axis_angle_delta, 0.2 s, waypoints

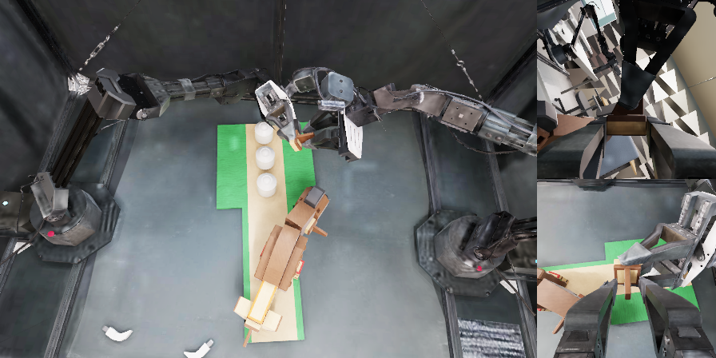R 138 -72 254, -1 78 -63, 100 2 0, 22. L 139 -49 241, -86 -45 22, 1 42 91, 30. Camera -260 -17 867, 44 2 -90, 8 -100 1

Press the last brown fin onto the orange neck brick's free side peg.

right position: 0.3 0.1 -0.8; rotation: -0.96 0.18 -0.20 1.6; gripper: 2.2
left position: 0.0 0.0 0.1; rotation: 0.72 -0.68 -0.16 0.3; gripper: 0.0
